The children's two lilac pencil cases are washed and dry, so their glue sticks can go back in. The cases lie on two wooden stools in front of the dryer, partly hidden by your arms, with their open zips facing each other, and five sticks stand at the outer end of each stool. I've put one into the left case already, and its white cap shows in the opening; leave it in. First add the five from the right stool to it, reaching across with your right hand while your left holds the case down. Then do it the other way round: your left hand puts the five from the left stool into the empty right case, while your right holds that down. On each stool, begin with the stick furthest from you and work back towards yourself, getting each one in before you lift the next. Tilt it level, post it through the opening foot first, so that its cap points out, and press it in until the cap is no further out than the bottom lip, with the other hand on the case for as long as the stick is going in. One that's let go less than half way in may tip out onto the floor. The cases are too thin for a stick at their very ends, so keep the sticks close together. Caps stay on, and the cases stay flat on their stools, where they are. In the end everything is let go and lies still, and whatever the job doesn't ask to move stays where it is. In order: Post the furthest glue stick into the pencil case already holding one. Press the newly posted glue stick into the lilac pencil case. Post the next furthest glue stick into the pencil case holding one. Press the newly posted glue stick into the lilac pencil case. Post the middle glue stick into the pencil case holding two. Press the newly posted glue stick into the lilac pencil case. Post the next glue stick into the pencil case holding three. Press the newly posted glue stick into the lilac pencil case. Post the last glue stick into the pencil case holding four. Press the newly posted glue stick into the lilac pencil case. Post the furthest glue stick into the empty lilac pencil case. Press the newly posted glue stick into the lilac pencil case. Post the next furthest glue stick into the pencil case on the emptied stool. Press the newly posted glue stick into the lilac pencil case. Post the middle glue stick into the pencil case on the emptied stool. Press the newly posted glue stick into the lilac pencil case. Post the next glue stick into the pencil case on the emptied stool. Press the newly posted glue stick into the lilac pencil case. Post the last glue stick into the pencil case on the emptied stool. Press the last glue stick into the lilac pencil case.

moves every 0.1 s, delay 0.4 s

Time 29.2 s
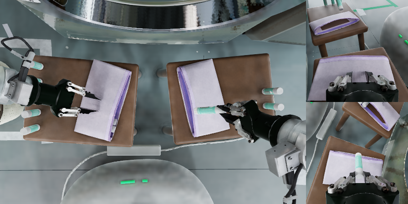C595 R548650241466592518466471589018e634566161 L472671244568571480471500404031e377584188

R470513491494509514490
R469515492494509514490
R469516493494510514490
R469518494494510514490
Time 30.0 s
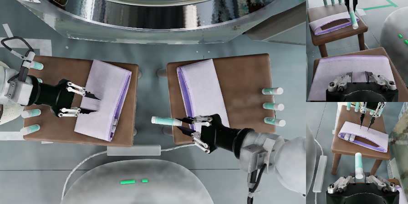C595 R522660233435574518505482598018e633574160 L472671244568571480471500404031e377584188

R481512501497506509490
R490507503498504505490
R491506502498503504490
R491506503499503505490
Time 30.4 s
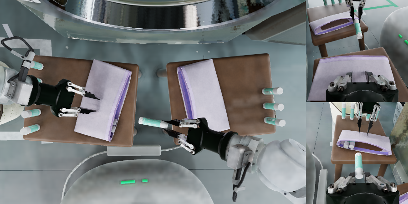C595 R515665231429567519515488598018e632580160 L472671244568571480471500404031e377584188

R491507502498503505490
R493507502498503503490
R494506502499502503490
R493505501499502503490
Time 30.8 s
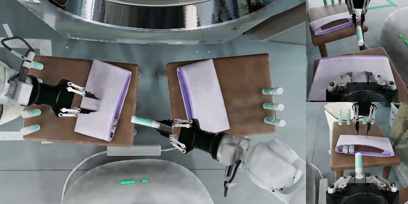C595 R510669231424561522523494597018e630584161 L472671244568571480471500404031e377584188

R494506502499503503490
R493505501499502503490
R496504501
R498501501
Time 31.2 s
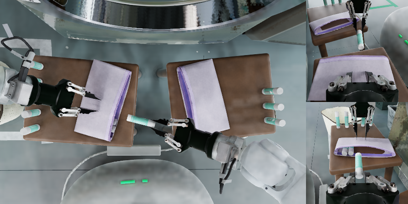C595 R507672231421557523527498596018e628588161 L472671244568571480471500404031e377584188

hold
hold
R486504505
R474507509
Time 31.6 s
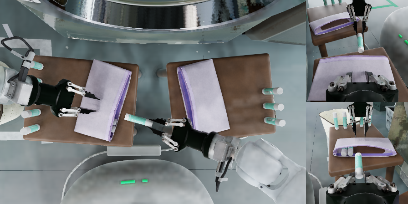C595 R505673231420555524529500596018e627590162 L472671244568571480471500404031e377584188

R471506508
R475503507
R479502505
R482500504
R486500503
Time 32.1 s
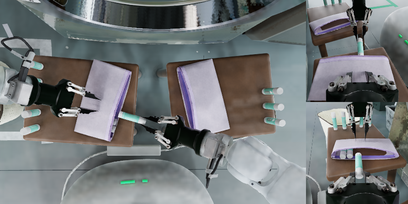C595 R499675233420555525529500596018e625594165 L472671244568571480471500404031e377584188

R489501503
R490501502
R492501502
R492500503
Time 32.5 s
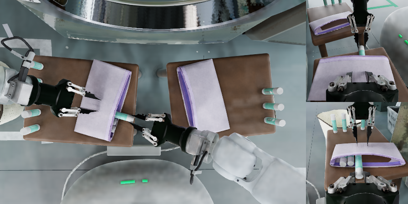C595 R491676235420555524529500596018e620598169 L472671244568571480471500404031e377584188

R492500503
R492500502
R496501502
R499501501
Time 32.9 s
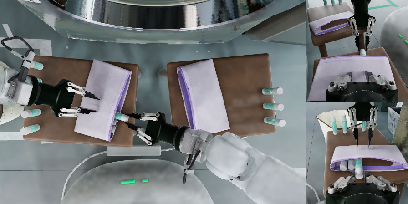C595 R488676235420555524529500596018e619600171 L472671244568571480471500404031e377584188

hold
hold
hold
R504499499500500499514
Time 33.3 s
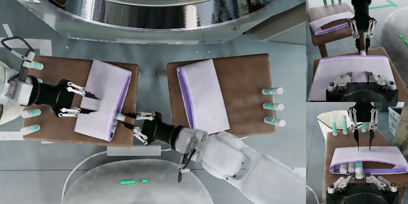C595 R485676236420555524529500596018e617601172 L472671244568571480471500404031e377584188

R507499498499500499508
R509499498500500500506
R509499498
R508500497
R508500496
R508499496
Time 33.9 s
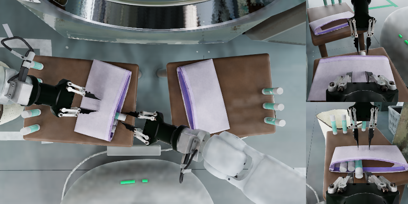C595 R487676235420556524529500596026e618600171 L472671244568571480471500404031e377584188

R505499498
R502500499
hold
hold
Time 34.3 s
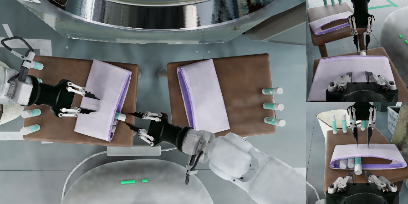C595 R490676235420555525529500596026e620599170 L472671244568571480471500404031e377584188

hold
R499500499500500500483
R498499499500500500483
R493499501500500500488
R490500503
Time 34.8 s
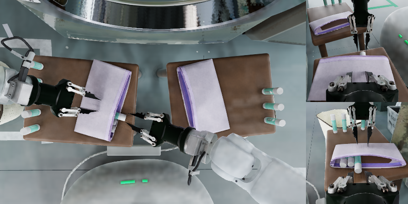C595 R491676234420555525529500596026e620598169 L472671244568571480471500404031e377584188

R489499504
R491499505
R492500504
R492500504
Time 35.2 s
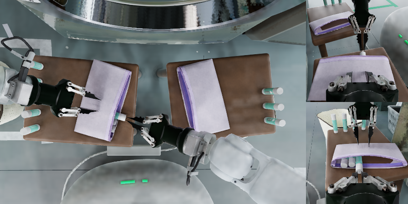C595 R490676234421556524529500596008e620599169 L472671244568571480471500404031e377584188

R492499504
R494499504
R497499503
R499500502
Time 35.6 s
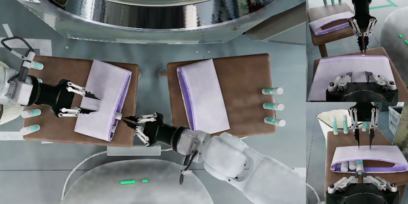C595 R486676235420556524529500596006e618600171 L472671244568571480471500404031e377584188

R500500502
R499500502
hold
hold
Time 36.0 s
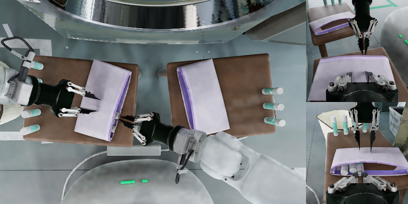C595 R484676235420555524529500596006e617601173 L472671244568571480471500404031e377584188

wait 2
R514489497501497496530
R528479493503494492530
R536476494506492488522
R535480494506491486506
R533482494506490486500
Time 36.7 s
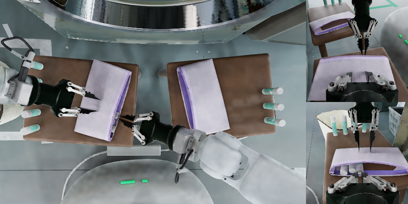C595 R484676236420555524529500596006e616602173 L472671244568571480471500404031e377584188

R534484494505490486500
R521492496503494491500
R521492498504494491500
R529491494504491488500
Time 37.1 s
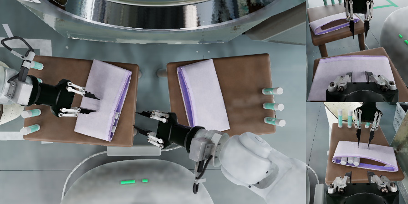C595 R498667234429567520516488598036e624589171 L472671244568571480471500404031e377584188

R522492499503494492500
R523494498503494491500
R530493496504491487500
R521493500504495492500
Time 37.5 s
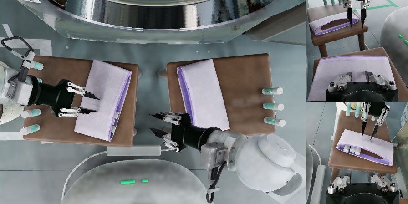C595 R507663233437576517504481598036e627582171 L472671244568571480471500404031e377584188

R522495499503494492500
R531494498504491488500
R522493501504495492500
R522496498503494491500
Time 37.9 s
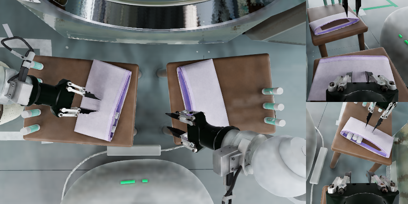C595 R518658234448584516489475596036e629575170 L472671244568571480471500404031e377584188

R531495498504491487500
R522495500503494492500
R522497499503494492500
R532497500504491487500
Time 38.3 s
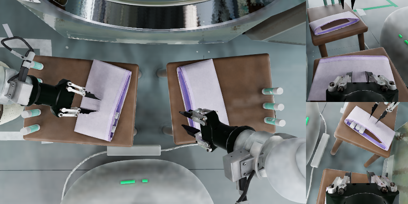C595 R528656235458589517477471593036e631571168 L472671244568571480471500404031e377584188

R522496500503495492500
R522497500503495492500
R531497500504491488500
R522498500503494492500
